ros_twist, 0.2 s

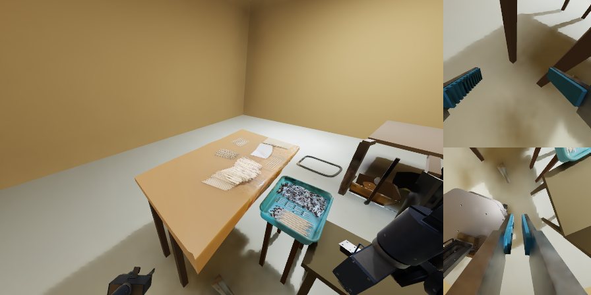R 328 -312 80, 12 5 -99, 34 -94 0, 11. L 578 415 -420, 74 -1 -67, -2 -100 -1, 92. Base. Camera 141 -1 541, 90 0 -44, 0 -100 0

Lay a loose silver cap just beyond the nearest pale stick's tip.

right_twist: {linear: {x: 0.000, y: 0.000, z: 0.000}, angular: {x: 0.00, y: 0.00, z: 0.00}}
right_gripper: {position: 0.011}
left_twist: {linear: {x: 0.000, y: 0.000, z: 0.000}, angular: {x: 0.00, y: 0.00, z: 0.00}}
left_gripper: {position: 0.092}
cmd_vel: {linear: {x: 0.049, y: -0.017}, angular: {z: 0.10}}
